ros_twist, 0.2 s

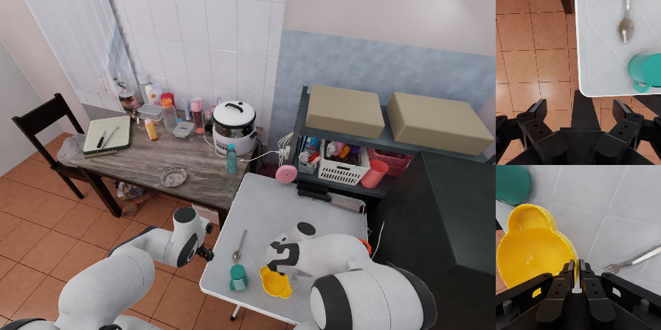R 344 -168 107, -14 11 -98, 76 -63 -18, 6. L 333 208 208, 0 0 -100, -26 -97 0, 85. Camera -47 -11 1188, 69 4 -72, 10 -99 3

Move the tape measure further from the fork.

right_twist: {linear: {x: 0.286, y: 0.038, z: 0.031}, angular: {x: -0.01, y: -0.03, z: -1.34}}
right_gripper: {position: 0.000}
left_twist: {linear: {x: 0.000, y: 0.000, z: 0.000}, angular: {x: 0.00, y: 0.00, z: 0.00}}
left_gripper: {position: 0.085}
